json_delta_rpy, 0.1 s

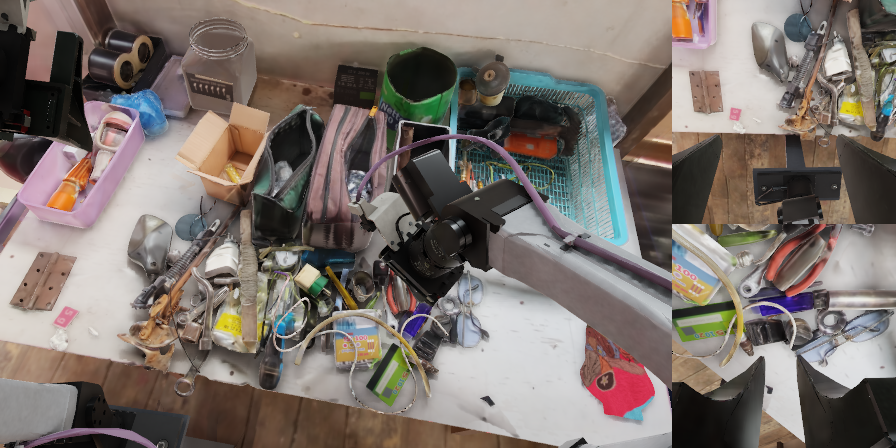R 249 -127 136, 15 16 -98, 81 -58 3, 23. L 280 340 369, 48 -2 -87, -1 -100 1, 87. Camera 5 7 726, 50 1 -87, 11 -99 5

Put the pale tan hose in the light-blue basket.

{"right": {"position": {"x": -3.6, "y": 3.9, "z": -3.9}, "rotation": {"roll": -0.2, "pitch": 0.1, "yaw": 1.0}}}
